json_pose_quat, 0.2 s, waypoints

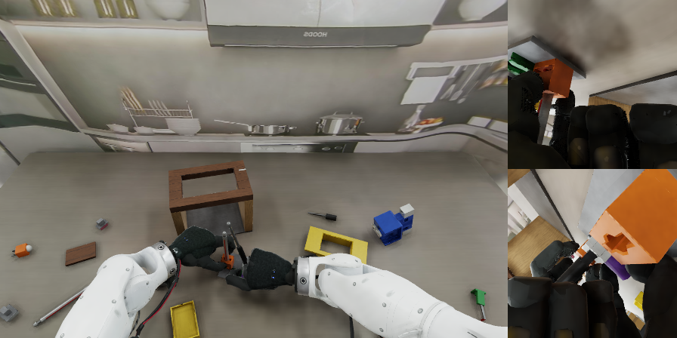R 420 20 24, 11 44 -89, -28 -85 -45, 16, tips -15 -135 176, -16 -164 175, -15 -132 119, 0 -126 108, 13 -127 98. L 460 63 35, -18 -76 -63, 98 -20 -3, 21, tips -8 139 188, -9 170 182, -9 142 118, 2 139 106, 16 129 87. Camera 96 -6 694, 72 1 -69, 3 -100 1
{"right": {"position": [0.420, 0.020, 0.024], "rotation": [0.232, -0.961, 0.151, -0.021], "gripper": 0.016, "thumb": [-0.015, -0.135, 0.176], "index": [-0.016, -0.164, 0.175], "middle": [-0.015, -0.132, 0.119], "ring": [0.000, -0.126, 0.108], "little": [0.013, -0.127, 0.098]}, "left": {"position": [0.460, 0.063, 0.035], "rotation": [0.263, 0.696, 0.573, -0.343], "gripper": 0.021, "thumb": [-0.008, 0.139, 0.188], "index": [-0.009, 0.170, 0.182], "middle": [-0.009, 0.142, 0.118], "ring": [0.002, 0.139, 0.106], "little": [0.016, 0.129, 0.087]}}

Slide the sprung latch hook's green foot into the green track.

{"right": {"position": [0.417, 0.021, 0.023], "rotation": [0.232, -0.961, 0.148, -0.017], "gripper": 0.018}, "left": {"position": [0.456, 0.066, 0.028], "rotation": [0.253, 0.696, 0.577, -0.344], "gripper": 0.014, "thumb": [-0.008, 0.140, 0.187]}}
